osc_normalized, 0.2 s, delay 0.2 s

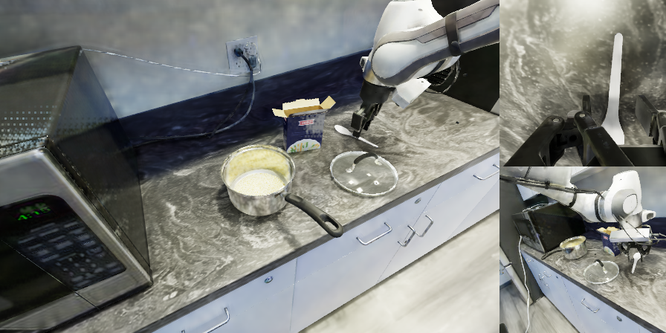R 744 -111 31, 7 1 -100, -26 97 -1, 49. Camera 326 453 483, 68 -29 -67, -46 -89 -8

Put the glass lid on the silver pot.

[-0.169, 0.162, 0.108, 0.064, -0.061, 0.358, -0.14]
